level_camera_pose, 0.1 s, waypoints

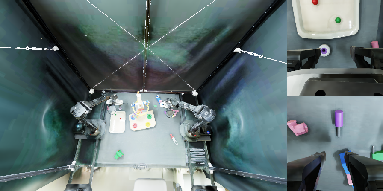R 261 1184 453, 0 100 9, -99 1 -11, 29. L -252 1178 439, -2 98 -22, -100 -1 5, 56. Camera 1240, 2 90 44, 100 -2 0
R565796363500600509401501489029 L437794360498598478400499505056

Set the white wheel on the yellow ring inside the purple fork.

R565796363500600509401501490029 L438796361498597476400499504056
